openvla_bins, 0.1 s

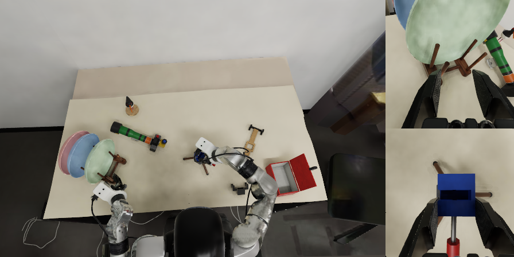R 45 119 986, -43 13 89, 56 -74 37, 40. L -319 197 906, -48 -49 73, 69 -73 -5, 37. Camera 1023, 1 -43 -90

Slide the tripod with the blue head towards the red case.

137 131 127 128 122 115 0 119 135 130 138 118 146 109
